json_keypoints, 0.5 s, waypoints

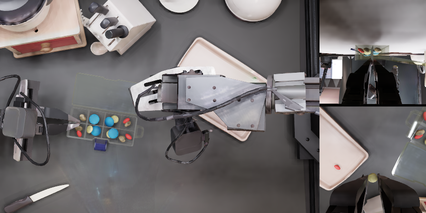R 70 -66 72, 9 3 -100, -25 97 1, 13. L -4 114 37, -9 -90 -44, 100 -10 0, 0. Camera -2 19 702, 4 -12 -99, -1 -99 12
{"right": {"points": [58.8, -69.6, 191.2, 73.9, -81.7, 71.6, 65.6, -49.4, 71.9]}, "left": {"points": [6.4, 221.0, 89.3, 5.6, 112.5, 37.1, -14.4, 114.5, 37.1]}}

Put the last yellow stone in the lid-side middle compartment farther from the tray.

{"right": {"points": [-32.7, 35.5, 176.8, 9.5, 43.1, 64.2, 1.3, 61.3, 64.2]}, "left": {"points": [7.3, 228.3, 83.3, 6.9, 122.2, 26.4, -13.0, 124.0, 26.7]}}
